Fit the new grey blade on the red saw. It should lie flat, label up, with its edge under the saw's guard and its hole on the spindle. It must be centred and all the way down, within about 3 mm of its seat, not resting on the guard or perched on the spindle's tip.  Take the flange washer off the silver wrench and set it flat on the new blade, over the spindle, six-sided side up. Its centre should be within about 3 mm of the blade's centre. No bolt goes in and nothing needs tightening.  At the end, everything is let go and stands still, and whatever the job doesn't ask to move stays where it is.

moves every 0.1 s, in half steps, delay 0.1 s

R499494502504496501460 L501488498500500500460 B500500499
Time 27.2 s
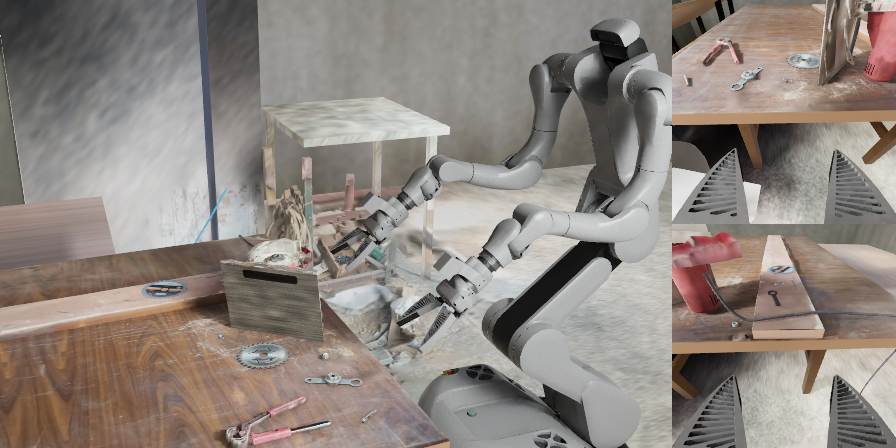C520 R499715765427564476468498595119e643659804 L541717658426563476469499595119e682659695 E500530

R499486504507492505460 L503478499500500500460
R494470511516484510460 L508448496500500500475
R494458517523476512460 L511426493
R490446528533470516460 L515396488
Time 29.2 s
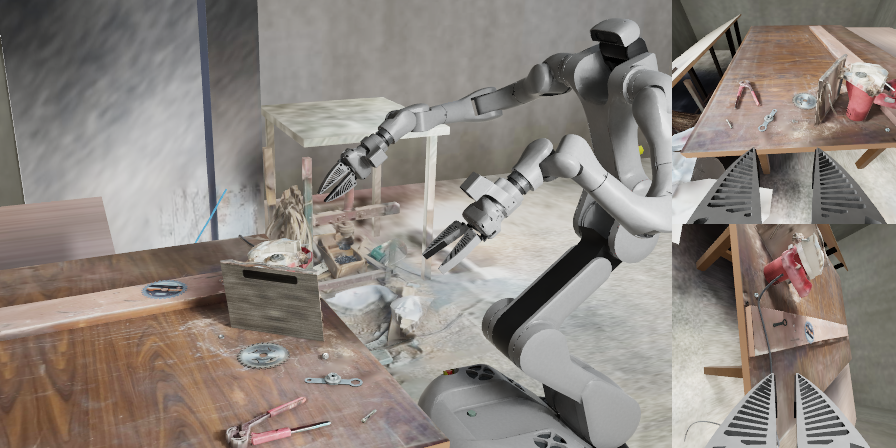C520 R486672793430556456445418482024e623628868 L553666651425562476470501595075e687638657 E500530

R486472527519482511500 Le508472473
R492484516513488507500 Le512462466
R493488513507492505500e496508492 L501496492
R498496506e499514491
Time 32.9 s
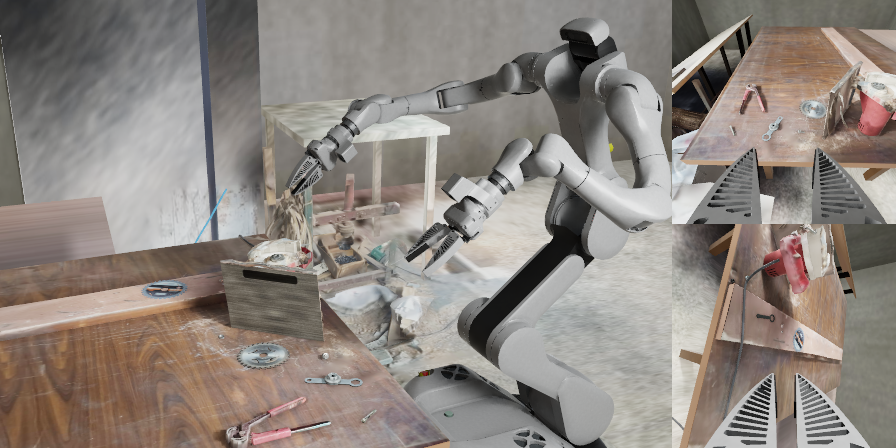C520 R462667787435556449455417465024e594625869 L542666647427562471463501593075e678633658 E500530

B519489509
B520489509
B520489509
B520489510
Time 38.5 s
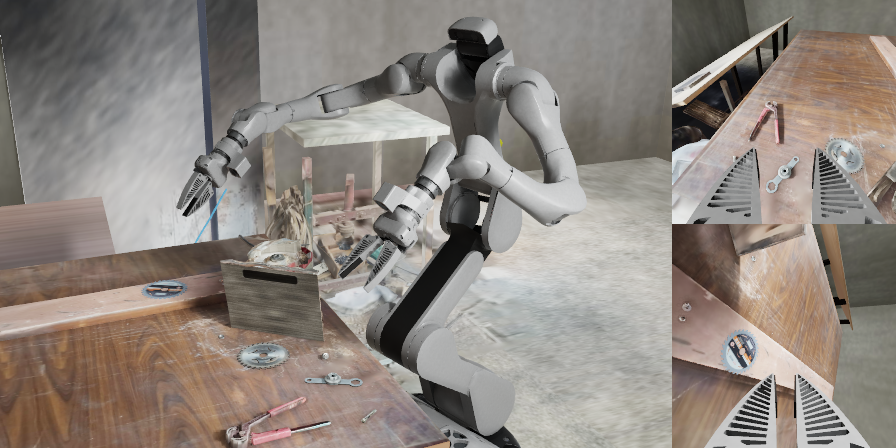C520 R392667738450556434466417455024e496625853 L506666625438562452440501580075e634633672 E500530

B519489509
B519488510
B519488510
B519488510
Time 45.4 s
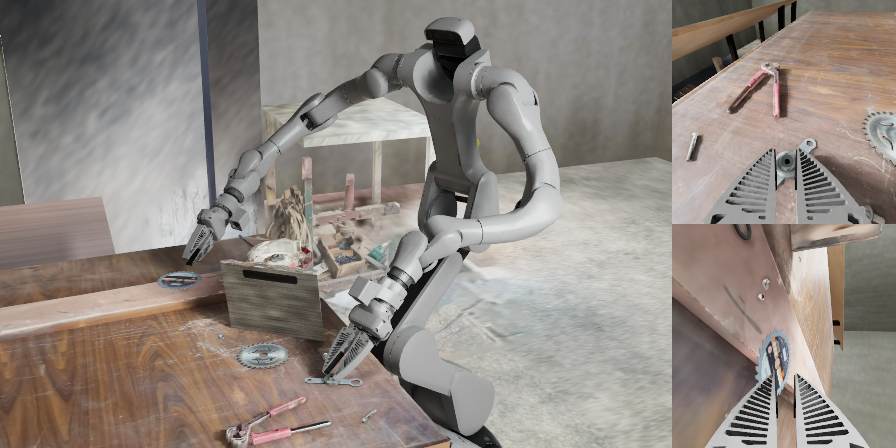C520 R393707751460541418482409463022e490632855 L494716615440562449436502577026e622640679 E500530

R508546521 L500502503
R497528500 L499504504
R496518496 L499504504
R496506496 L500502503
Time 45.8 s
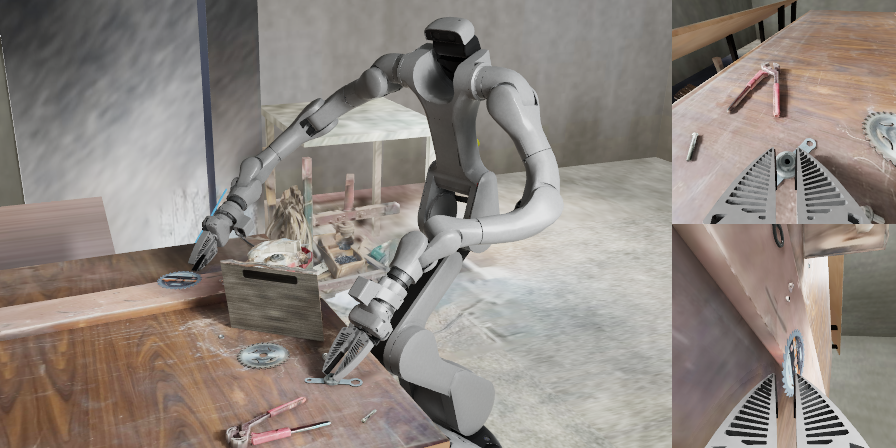C520 R394715754461541417483409463022e491635852 L494716615440562449436502577026e622640679 E500530

R498500496 L500502503
L500504503
L499504504
L500502503
L500502503
L499504504
L499504504
L500502503
L500502503
L500504503
L499504504
L500502503
L500502503
L499504504
L499504504
L500502503
L500502503
L500504503
L499504504
L500502503
L500502503
L500504503
L499504504
L500502503
R500506492 L500500503
R499510483
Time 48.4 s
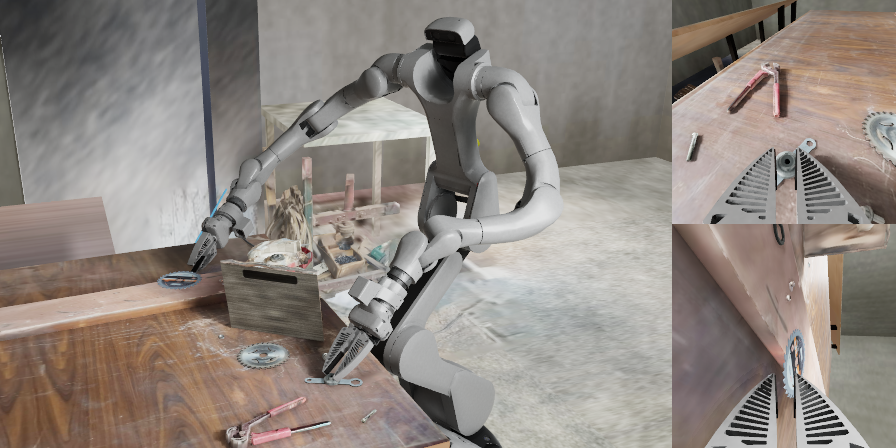C520 R394715753461540417483408464022e491637850 L494716615440562449436502577026e622640679 E500530

R496508478 L500500503501502499483
R493506478 L500500503501502499483
R489504479 L500500503501500501490
R486504479 L499500504501500501490
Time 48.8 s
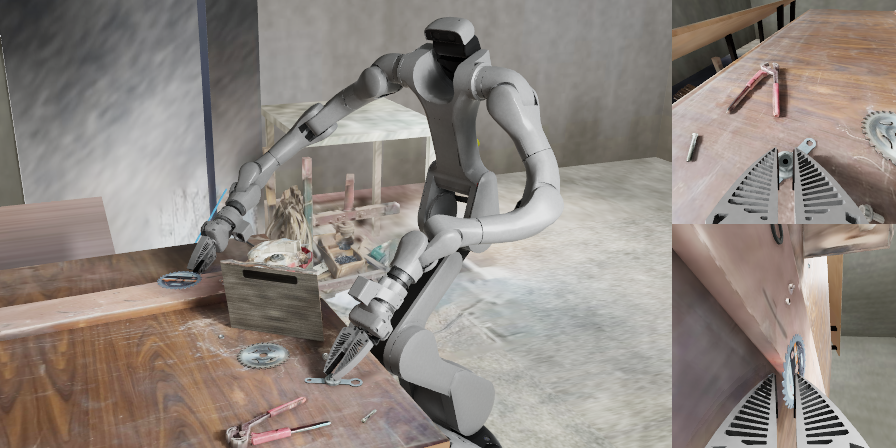C520 R394717748462540417482408464022e490638847 L495716615440562449437502577019e623640679 E500530

R486502482 L497500503501500501490
R489502485 L497500503
R494500492 L497500503
R497498497 L497500503
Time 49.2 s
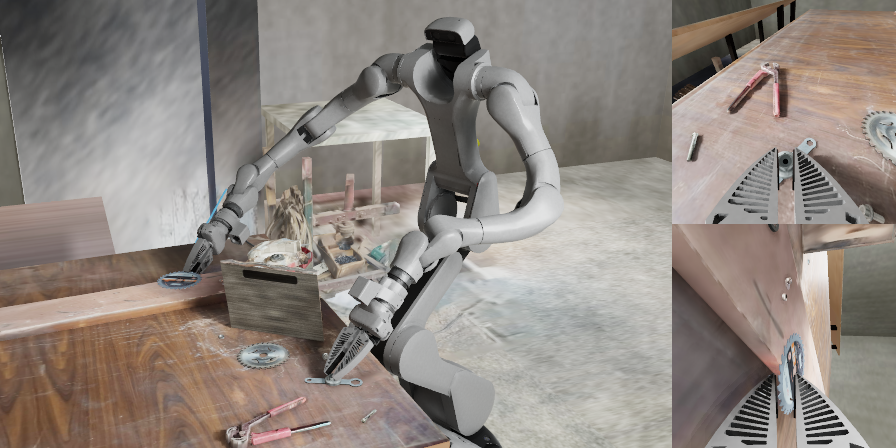C520 R392717746461540417483408464022e489639845 L495716615440562449437502577019e623640679 E500530

R499486499
R497474500
R497470503
R499470501
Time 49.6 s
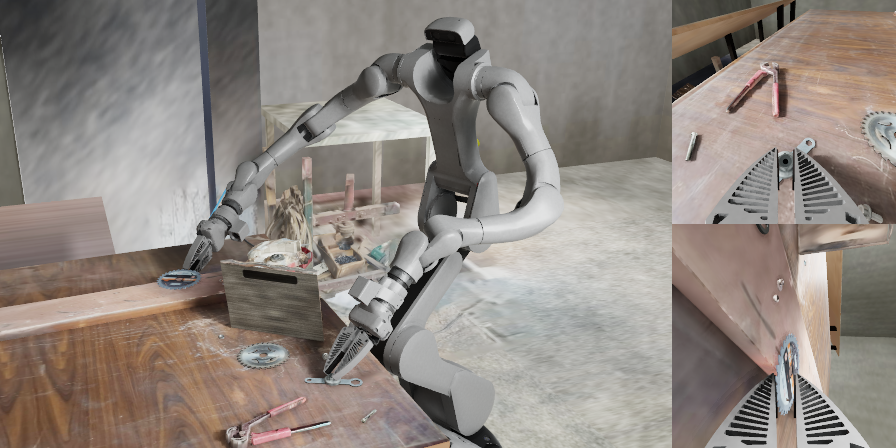C520 R392713745462540417483408464023e489638847 L494716615440562450437501577019e623640679 E500530

R496474499501502501489
R494474497501502501489
R496476499503500500483 L500486500
R494476500503500500488 L500472500
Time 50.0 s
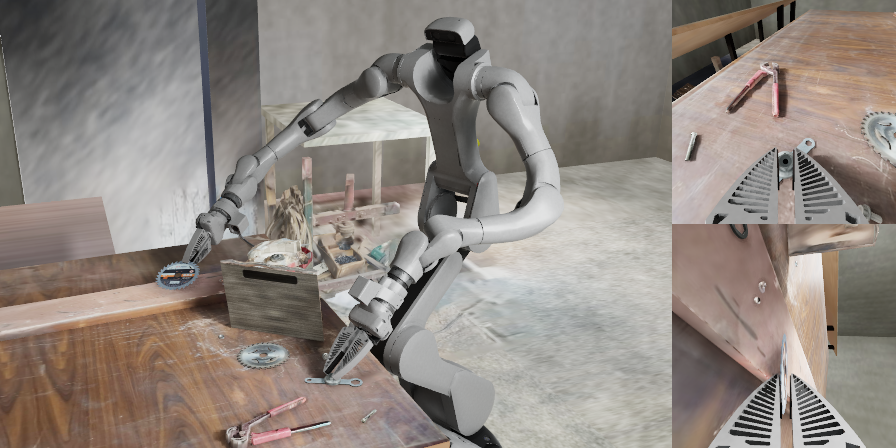C520 R392707744462541417483409463001e489635851 L494715615439562450437501577019e623639678 E500530

R493470502 L499446501500504497490
R496466504 L493428507500508497490
R500436503499504501500 L481402509499514499490
R503410500 L475390515497520497490
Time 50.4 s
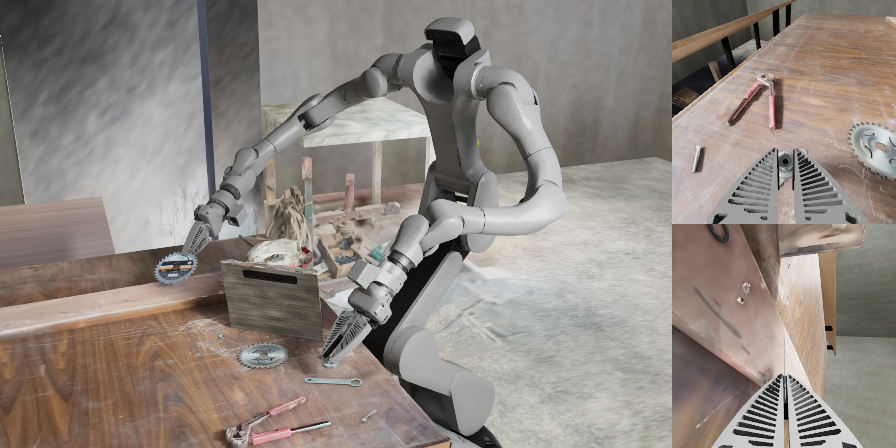C520 R390696743460539417483408465001e489629856 L492702617437563454441500581019e624636675 E500530

R517402496500506503499 L472382515497524497490
R521396495499510504499e530452557 L470380516500524497490
R542412484499514504499e552490547 L465382517498522496490e471456460
R553430481497518500499 L457382520497522497490
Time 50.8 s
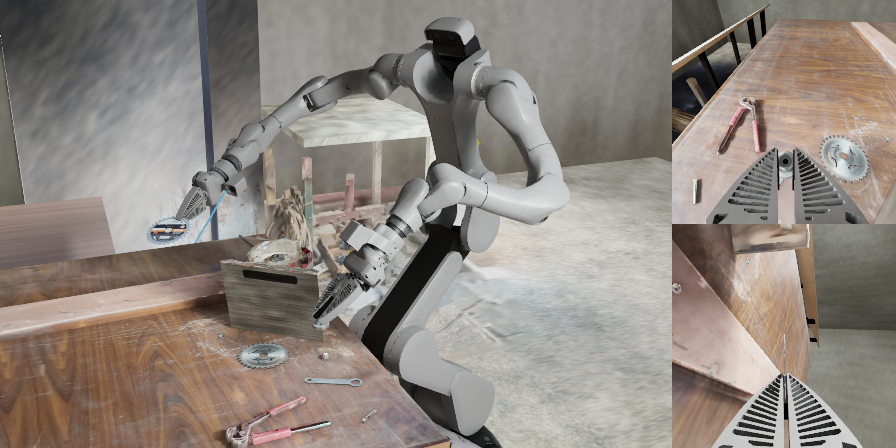C520 R391669739452533419485406470001e492621865 L486680622432565465455501589019e621627668 E500530

R569442457492522503499 L446388529497524500490
R575446436486528506499e541548500 L437396537497524500490
R576456423485528508499e520562472 L426414546499522499490e434438459
R561444418481528512499 L416422551499520499490e427434461
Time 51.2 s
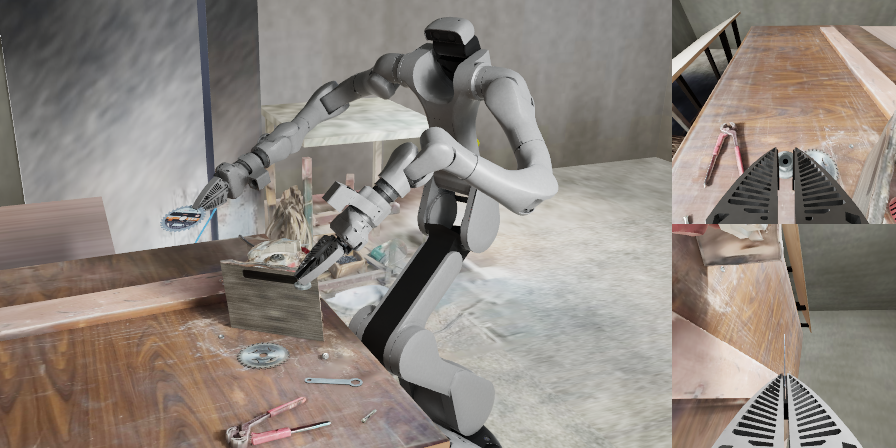C520 R408663727439528426483404478001e500628865 L474663633428566478471500596019e610619661 E500530

R539442430484524512499 L411428541497516500490
R523434439484522512499 L406438550497516500490
R511450461489516509499 L405454560499516501490
R502460474490510505499 L406460558499516501490e423444492
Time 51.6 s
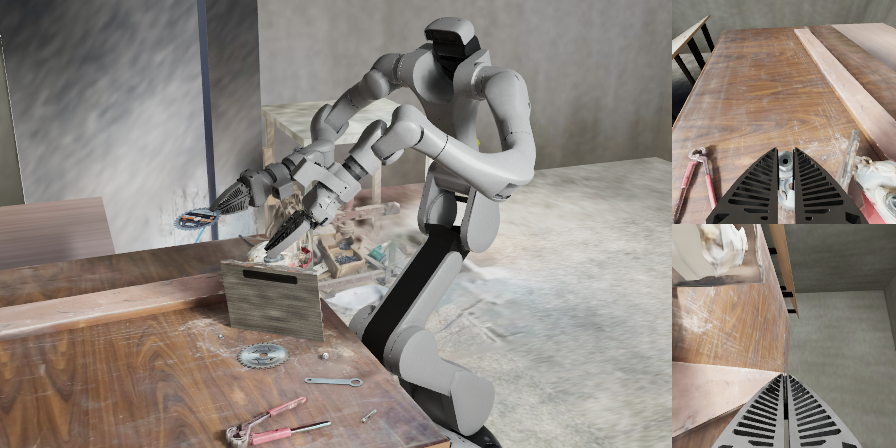C520 R417657716428518433487402487001e501640855 L456653643426566486483501598019e595609657 E500530

R498478490494506503499 L422468548500514500490e437440492
R496490499 L433456529497508503490
R493494505 L454468518497504503490
R495496506 L470482516499504501490e480462495
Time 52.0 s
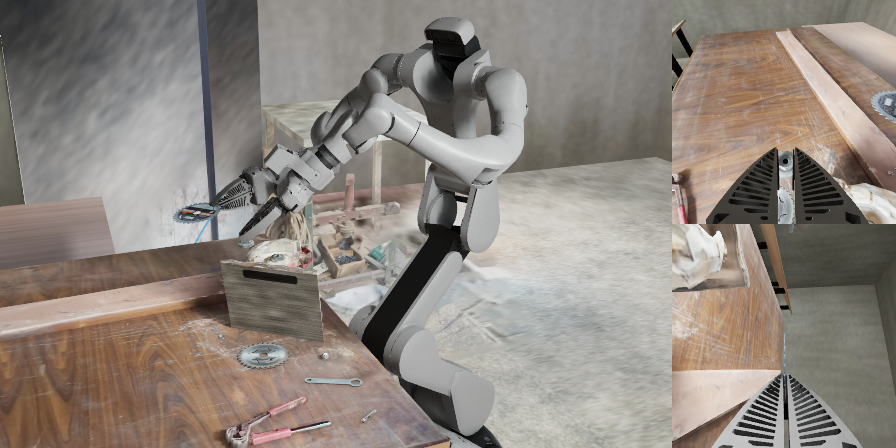C520 R417655714426516434488401490001e501643851 L444649652426567492490501600019e584601656 E500530

R496496504 L486492503e493468493
R496496504 L494482486
R496496504 L498492490
R496496504 L498494496
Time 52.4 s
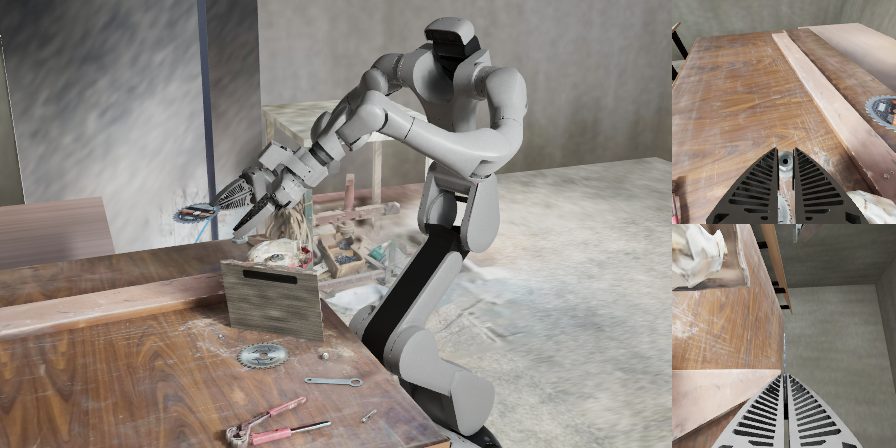C520 R417655714426516434488401490001e501643851 L442648653426566493491501600019e583598656 E500530

R496496504 L498496496
R497496503 L498496496
R499498501 L500496497
R499498501 L500496497
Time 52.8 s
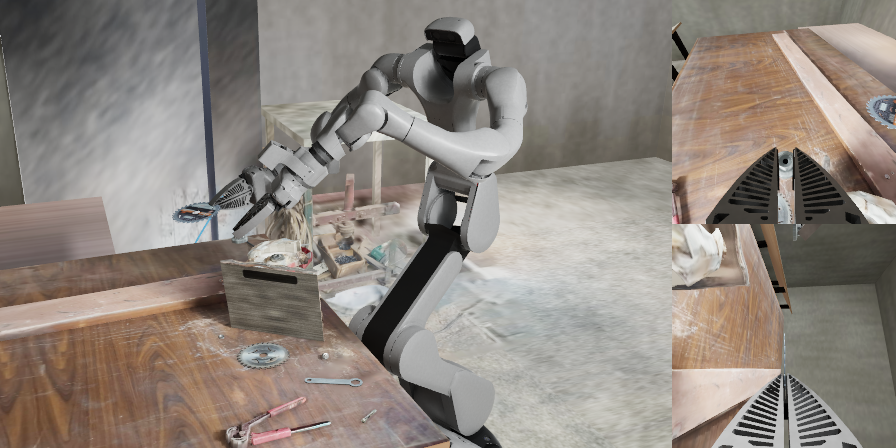C520 R417655714426516435488401490001e501643851 L442648653426566493491501600019e583598656 E500530

L500498497
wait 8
B499503496
B497508493
B495512491
B494516490
B492519489
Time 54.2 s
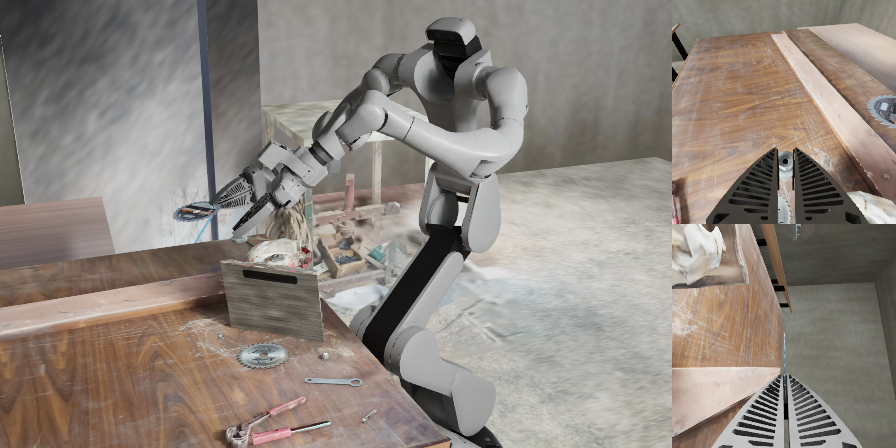C520 R418654715425516436488401490001e504643851 L442648653425566493492501600019e583598655 E500530

B492520489
B492521489
B492521489
B492521489
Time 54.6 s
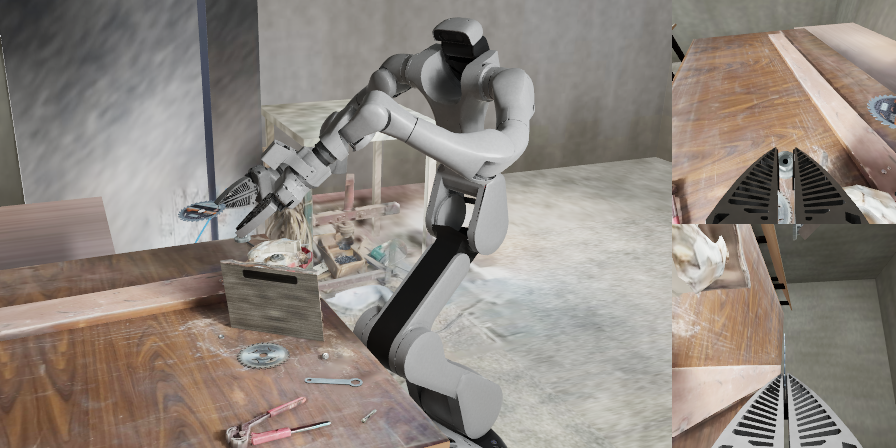C520 R421654716424516437488401490001e510643850 L444648653425566495495501600019e585598652 E500530

B491521488
B491521488
B491521489
B491521489
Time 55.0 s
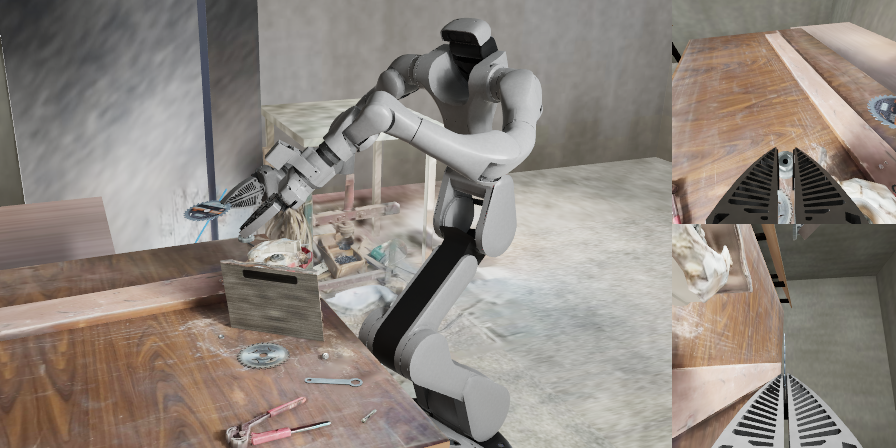C520 R425654717422516439487401491001e517643848 L446648653425566497497501600019e587598648 E500530

B492520489
B492520489
B492520488
B491520488
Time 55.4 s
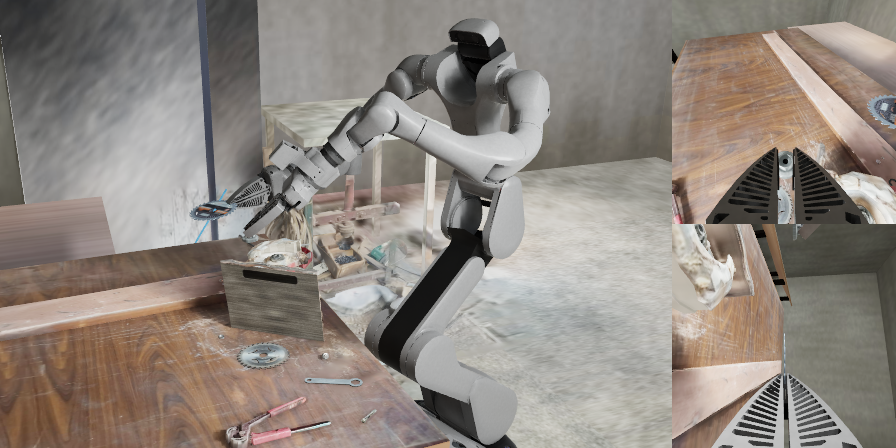C520 R428654717421516441487401491001e524643847 L449648653425566498499501600019e589598645 E500530

B491521488
B491521489
B491521489
B491521489
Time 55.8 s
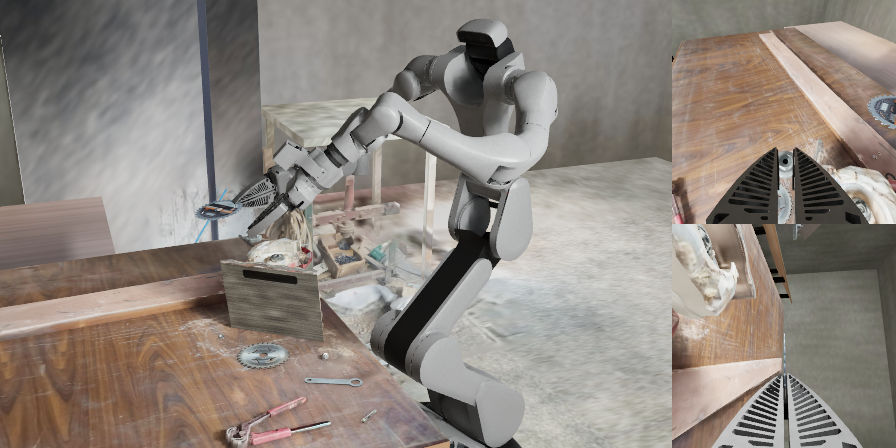C520 R432654718419516443487401491001e530643845 L451648654425566500501501600019e591598642 E500530

B492521489
B492521489
B492521489
B491520488
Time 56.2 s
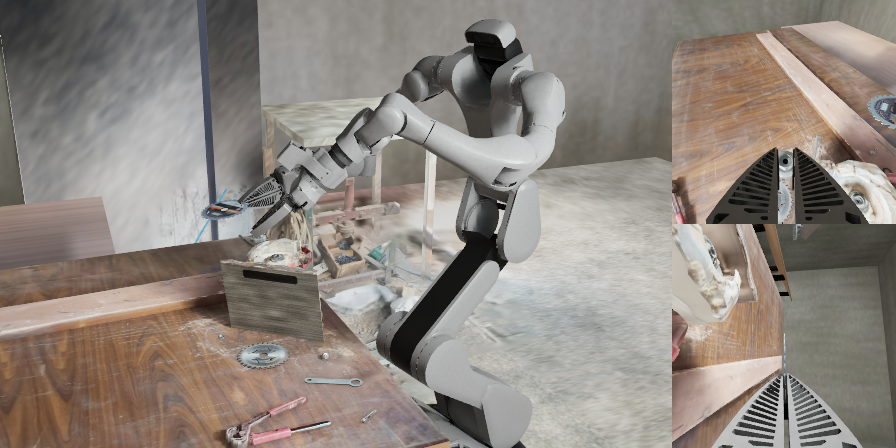C520 R436654718418516445487401492001e537643843 L453648653425566502504501600019e593598639 E500530

B491520488
B491520489
B491520489
B491521489
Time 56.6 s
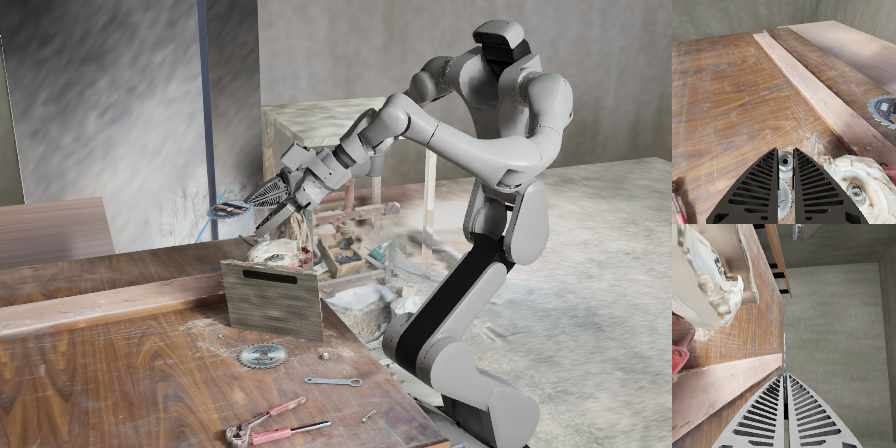C520 R440654718417516447487401492001e543643841 L455648653425566504506501600019e595598636 E500530

B491521489
B492521489
B492521489
B492521488
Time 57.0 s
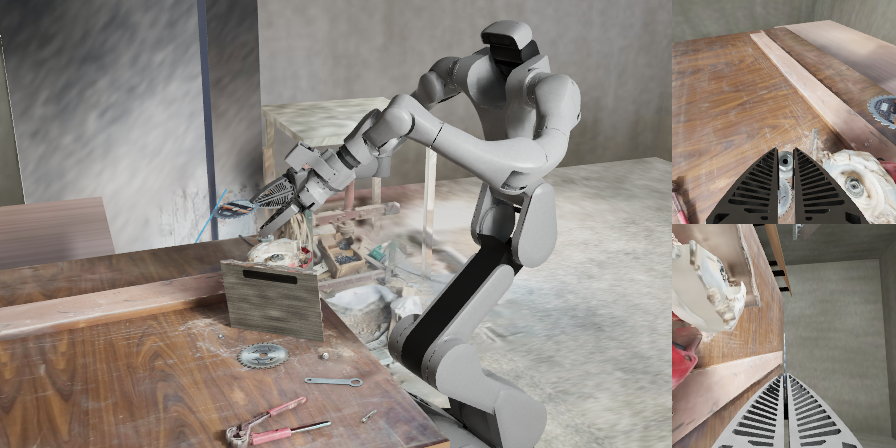C520 R443654718416516449487401492001e550643839 L458648653425566505508501600019e596598632 E500530

B491520488
B491520488
B491520489
B491520489
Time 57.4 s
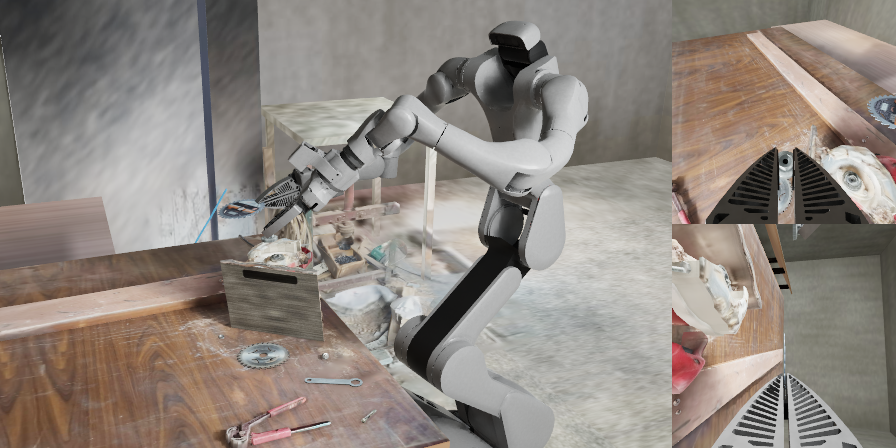C520 R447654719414516451486401493001e556643837 L460648653425566507511501599019e598598629 E500530

B491521489
B491521489
B491521489
B491521489
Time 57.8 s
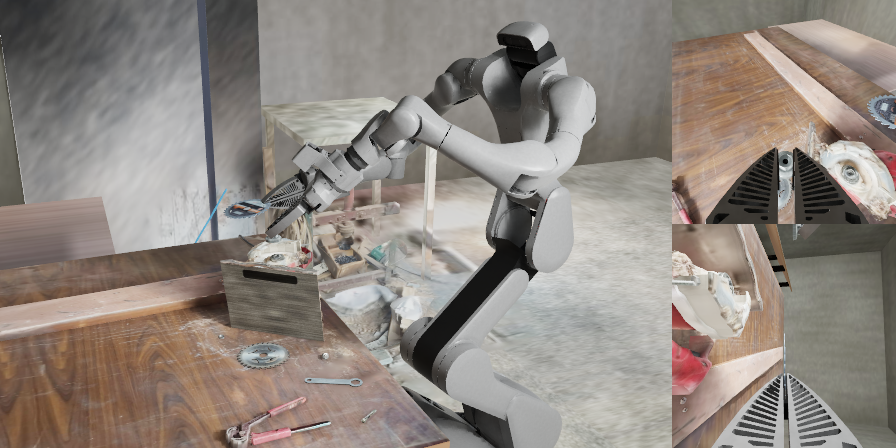C520 R451654719413516453486401493001e563643834 L462648653426566509513501599019e600598625 E500530

B491520489
B491520488
B491520488
B492520488
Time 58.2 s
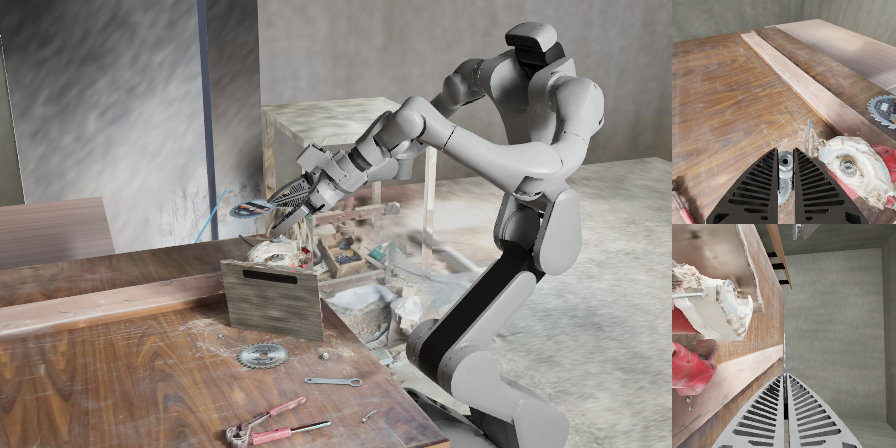C520 R454654719412516455486401493001e569643831 L464648653426566511515501599019e601598622 E500530

B492521489
B492521489
B491521489
B491520489
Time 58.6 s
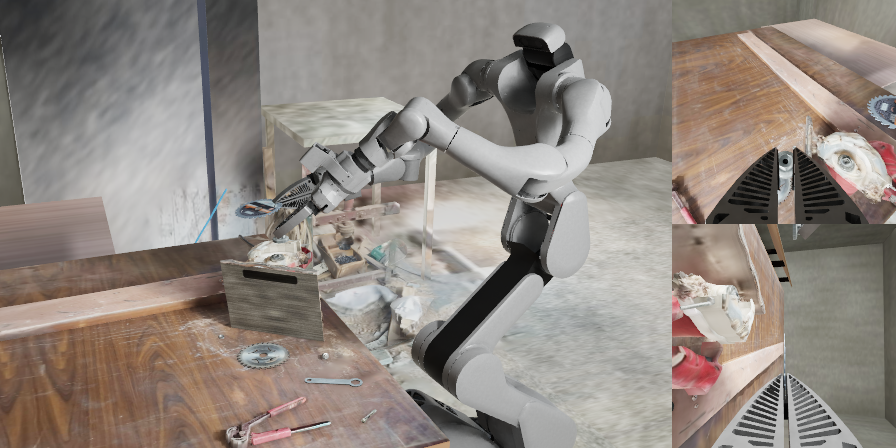C520 R458654718411516457486401494001e575643829 L466648652426566512517501598019e603598618 E500530

B491520489
B491520489
B491520489
B491520489
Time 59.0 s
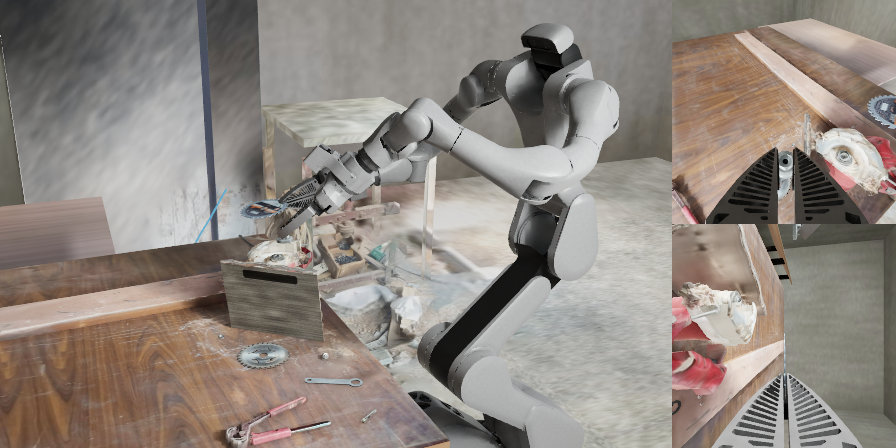C520 R462654718410516459486401494001e581643826 L468648652426566514520501598019e604598615 E500530

B491520488
B491521488
B491521488
B491521489
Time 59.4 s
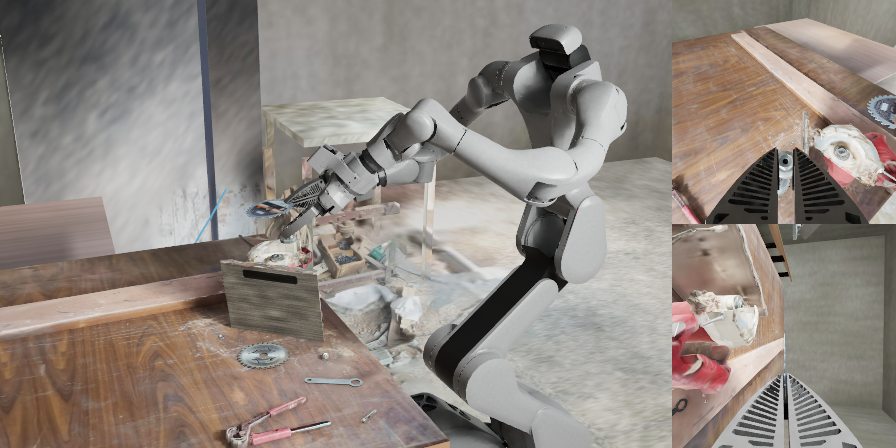C520 R465654718409516461486401494001e588643823 L471648651427566516522501598019e605598611 E500530

B491520489
B491520489
B493515492
B495511495
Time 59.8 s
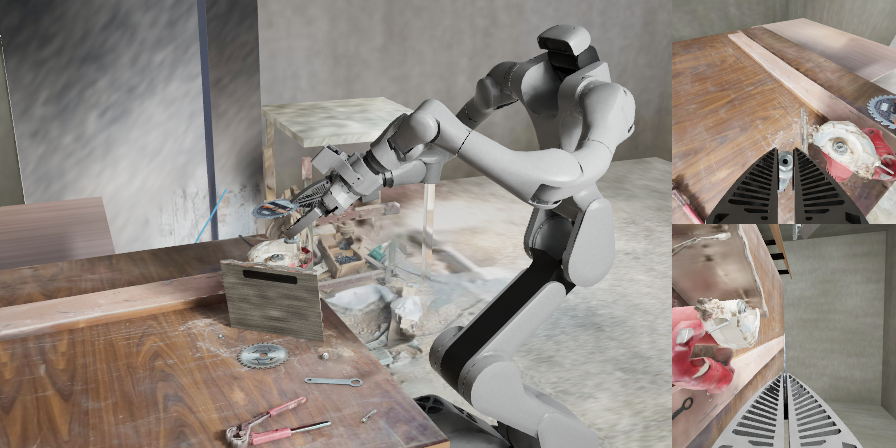C520 R469654718408516463485401495001e593643820 L473648651427566517524501597019e606598608 E500530

B496507498
hold
hold
hold
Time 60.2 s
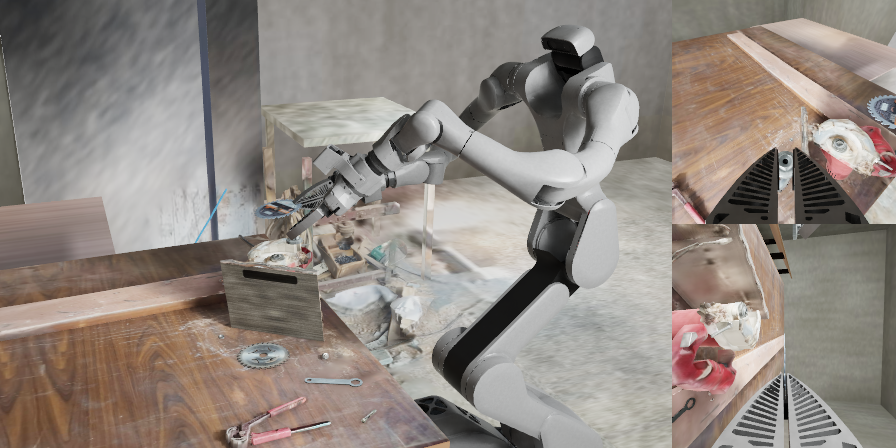C520 R470654717408516463485401495001e595644818 L474648650427566517524501597019e607598607 E500530

hold
R505500489500502500499
R511500479500504500499
R520494454502512501499
R527488436502518501499
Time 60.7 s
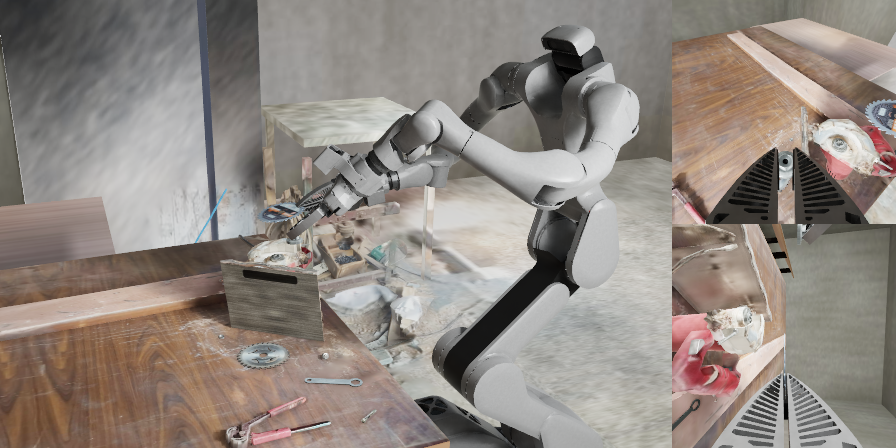C520 R475658712407518467484402492001e594648811 L474648650427566517524501597019e607598607 E500530

R524474423497520501499
R525474420497520501499e518564345
R530484415499520502499e554558332
R542506407502518496499
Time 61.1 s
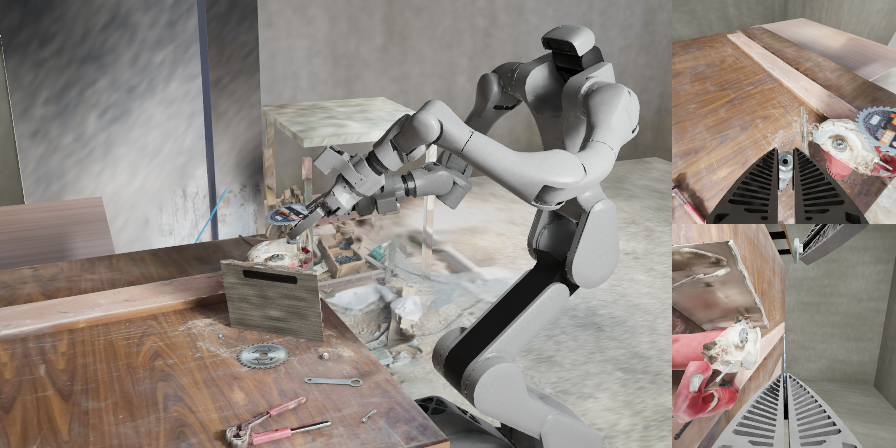C520 R480652699403515482486401493001e597658784 L474648650427566517524501597019e607598607 E500530

R547512405502518494499
R544500406502518496499e590492334
R540510417501514498499e590478360
R538528431500510496499
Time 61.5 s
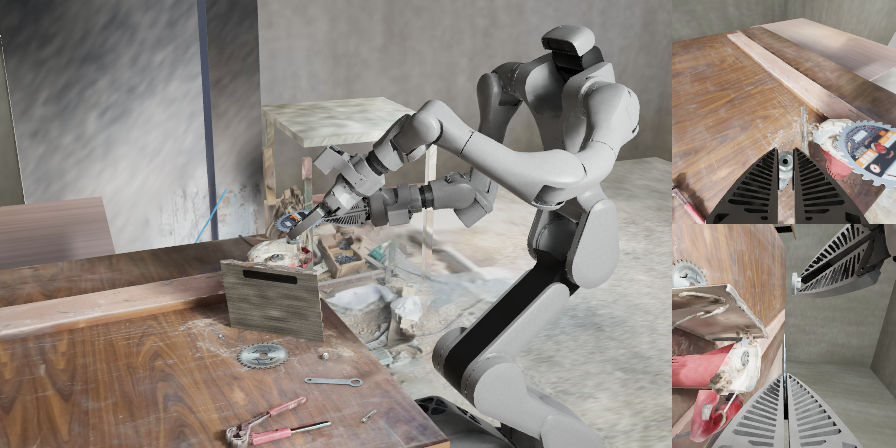C520 R488654682402516494484402493001e609660756 L474648650427566517524501597019e607598607 E500530

R522534459500508496499
R509534478
R503534488e520492483
R500536496e524494490
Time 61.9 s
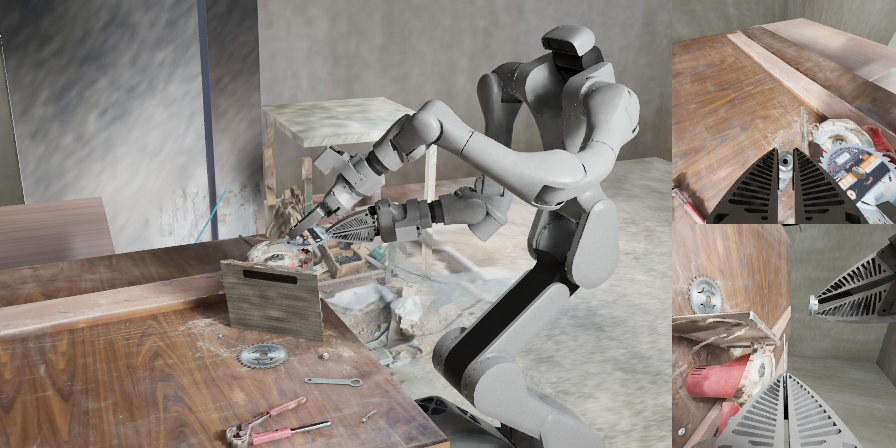C520 R491660678402517498483402494001e616657745 L474648650427566517524501597019e607598607 E500530

R503548497
R500546500
R499532502
R497520501e522492490
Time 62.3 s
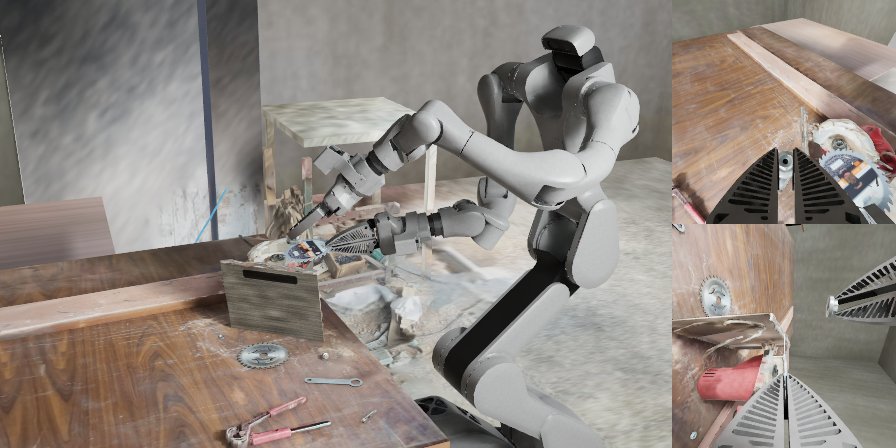C520 R491669678402519498481402494001e619656745 L474648650427566517524501597019e607598607 E500530

R499506497e523492488
R508514491
R503506493
R502504494
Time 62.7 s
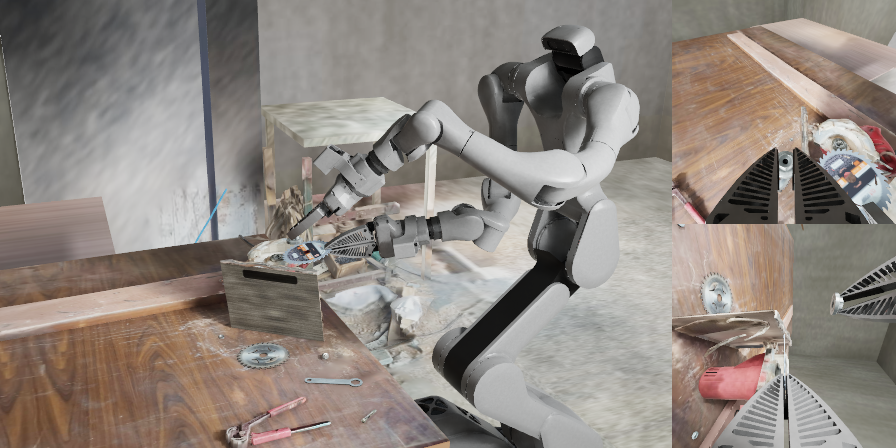C520 R490670678402518499482402494001e620656744 L474648650427566517524501597019e607598607 E500530

R502502494
R503502493
R501502494
R501502494
R502502494
R502500494
R501500494
R501500494
R501500494
R501500494
R501500494
R502500494
R502500496
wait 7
R490502502
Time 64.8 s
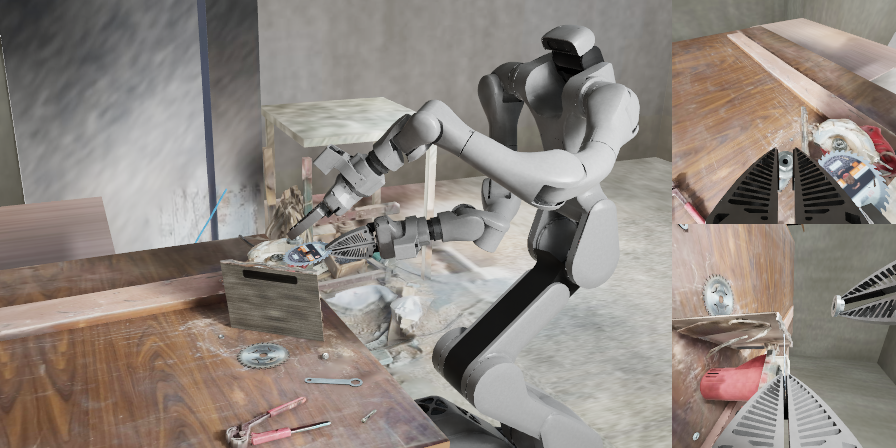C520 R491670678402518498482402494001e620656744 L474648650427566517524501597019e607598607 E500530

R480504507502502501499
R469504511
R464506513e493494486
R461504514500504500499e495494485
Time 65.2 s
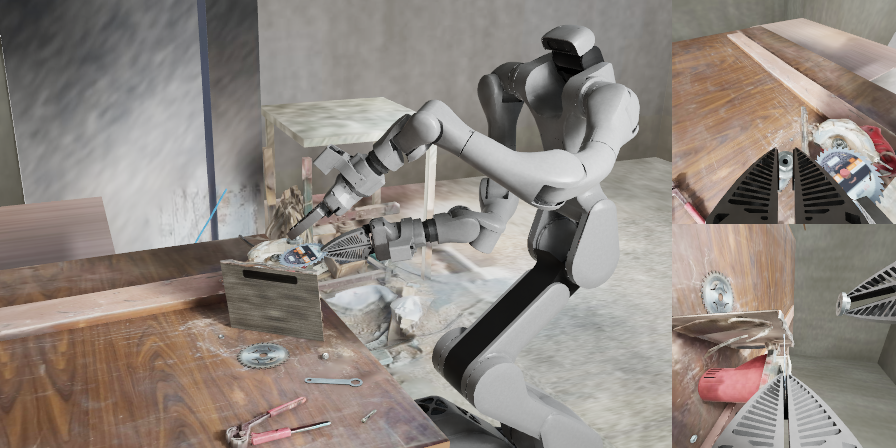C520 R485671679401517499483402493001e618655743 L474648650427566517524501597019e607598607 E500530

R469514511
R469508511500504500499
R468502515
R471502516
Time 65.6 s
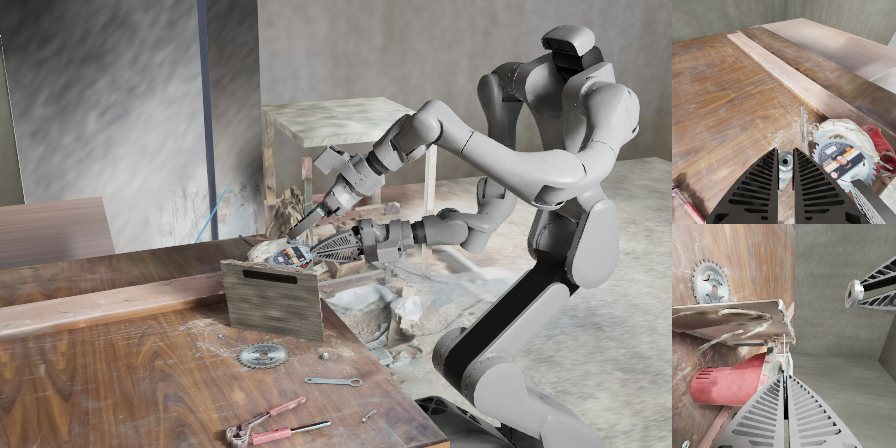C520 R480673681402518501482402493001e616655741 L474648650427566517524501597019e607598607 E500530

R471502516501502503499
R472502514
R474504515502504501499
R474502515e491496490
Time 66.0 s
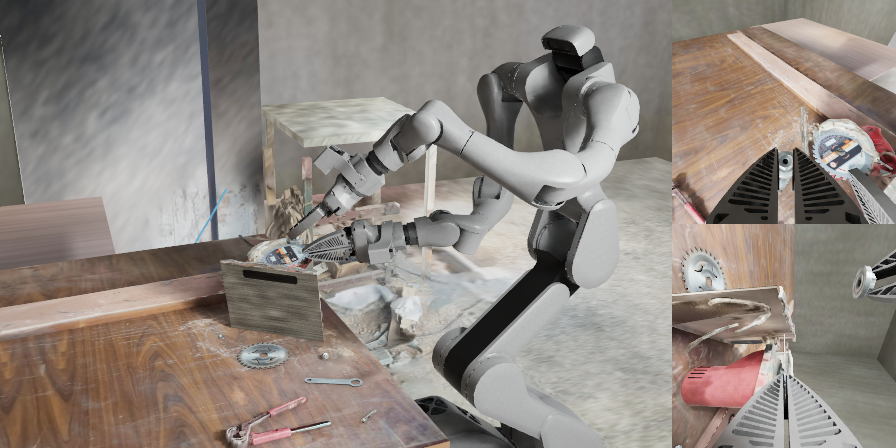C520 R476674683402517502483402493001e614655741 L474648650427566517524501597019e607598607 E500530

R474502515
R483504508501502503499
R489504506502502505499
R492506508499502506499
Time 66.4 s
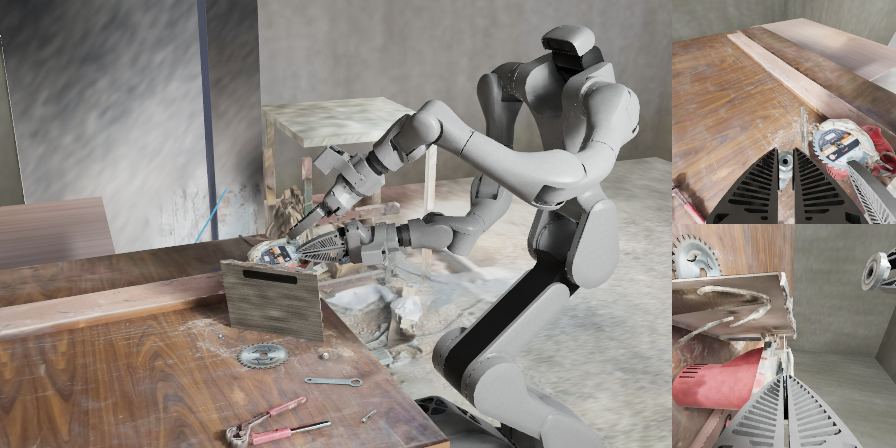C520 R473675684401515502485402492001e613654740 L474648650427566517524501597019e607598607 E500530

R495506511499502506499
R497506512502502505499
R497508512502502505499
R497508512502502505499
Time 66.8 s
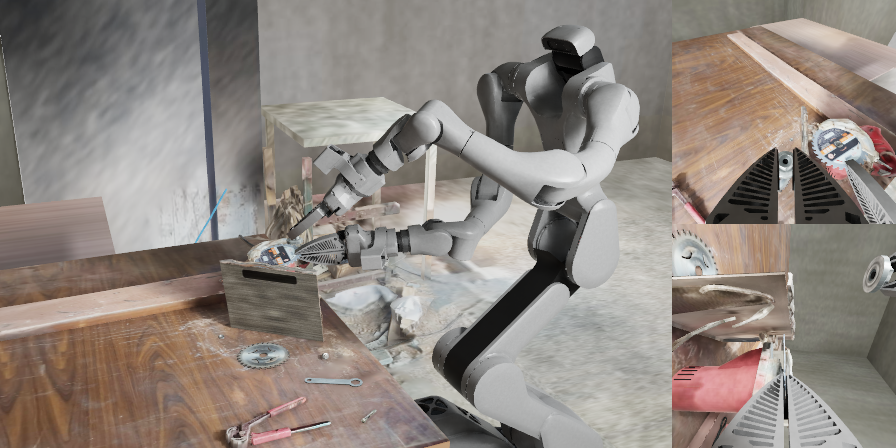C520 R472675684401511502489401491001e613654740 L474648650427566517524501597019e607598607 E500530

R498510510502500505499
R498510510
R498512510501502503499
R499512508
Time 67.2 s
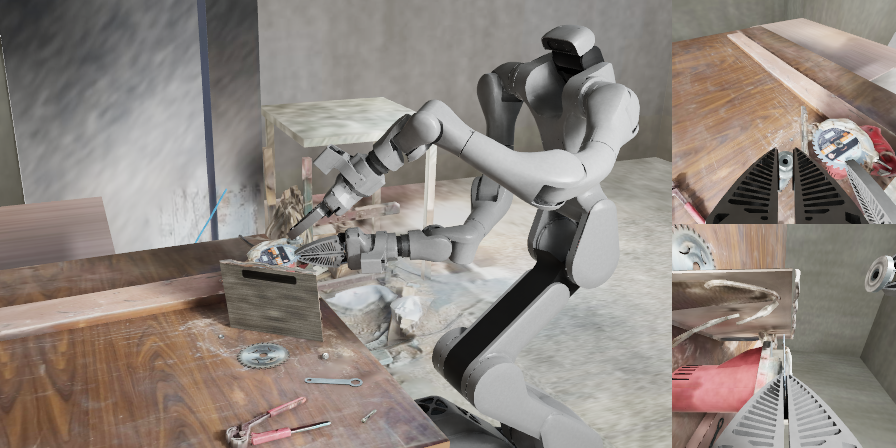C520 R472676684400507502493401490001e613654740 L474648650427566517524501597019e607598607 E500530

R499512506
R497508507
R497508507
R499508508
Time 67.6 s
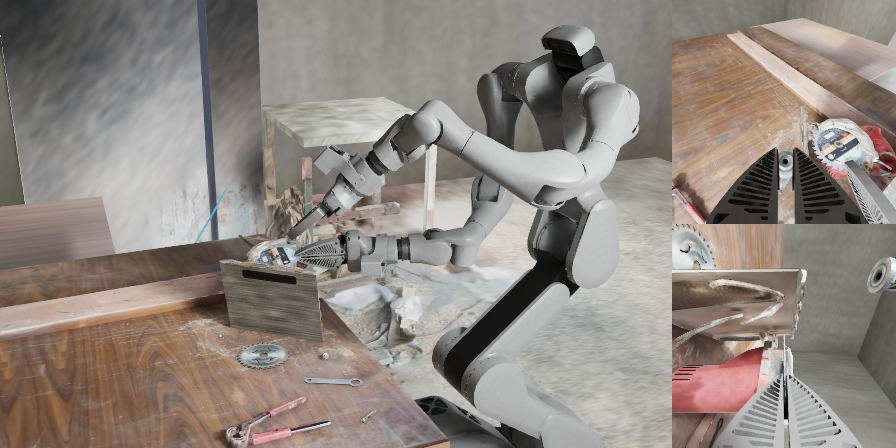C520 R472677684400506502494401490001e613654739 L474648650427566517524501597019e607598607 E500530

R499506508
R497506507
R497506507
R499506508
R499506508
R497506507
R495506511
R495506513
R495506511
R496506509
R496506509
